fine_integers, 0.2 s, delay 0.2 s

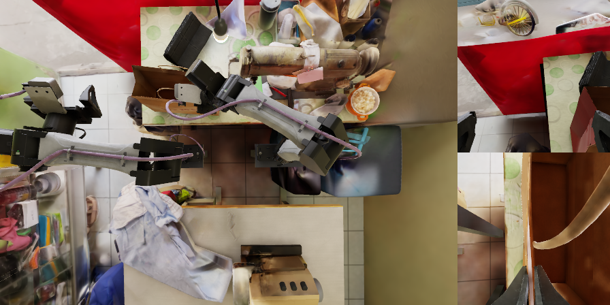R 188 113 222, 9 53 -84, 100 -4 9, 3. L 181 419 381, 92 4 -39, -1 -99 -12, 88. Camera 11 2 881, -1 0 -100, -1 -100 0
18843,11250,22193,-19513,-19196,-6534,329,18056,41925,38111,-25444,1052,-16752,8823

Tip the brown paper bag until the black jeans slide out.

18836,11031,22491,-19555,-19243,-6480,3610,18060,41921,38138,-25435,1059,-16773,8916
